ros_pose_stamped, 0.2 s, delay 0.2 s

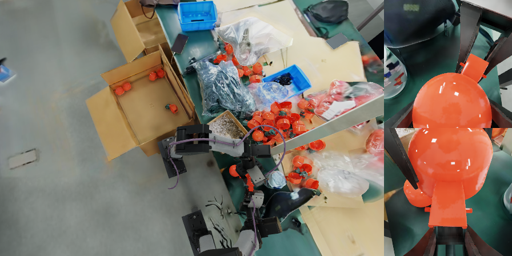R 290 -96 386, 36 75 -55, 90 -44 -2, 21. L 315 -43 423, 3 -71 -70, -100 -6 2, 58. Camera 46 42 1336, 10 26 -96, 94 -35 0
right_pose: {position: {x: 0.2896, y: -0.0965, z: 0.3862}, orientation: {x: -0.749, y: -0.462, z: -0.400, w: 0.257}}
right_gripper: {position: 0.0210}
left_pose: {position: {x: 0.3147, y: -0.0433, z: 0.4230}, orientation: {x: 0.674, y: -0.629, z: 0.277, w: 0.271}}
left_gripper: {position: 0.0583}

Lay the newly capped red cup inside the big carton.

right_pose: {position: {x: 0.2868, y: -0.0960, z: 0.4002}, orientation: {x: -0.757, y: -0.449, z: -0.398, w: 0.259}}
right_gripper: {position: 0.0000}
left_pose: {position: {x: 0.3147, y: -0.0428, z: 0.4223}, orientation: {x: 0.676, y: -0.628, z: 0.277, w: 0.270}}
left_gripper: {position: 0.0173}
